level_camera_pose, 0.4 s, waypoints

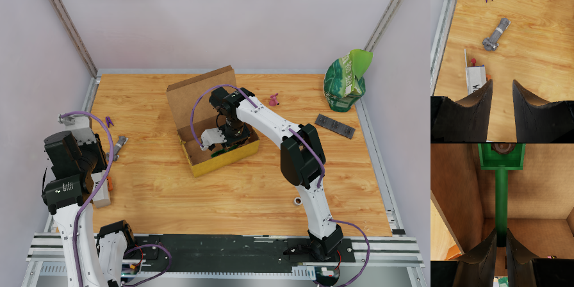R 81 883 519, -2 100 0, -41 -1 91, 13. L -347 726 384, -13 58 81, 99 -1 17, 23. Camera 956, -1 87 50, 100 1 0
R520721380498600500459499591013 L413681346487558581599499517023

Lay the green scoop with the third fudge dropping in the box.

R520723380497600500459499591000 L413681346487558581599499517024
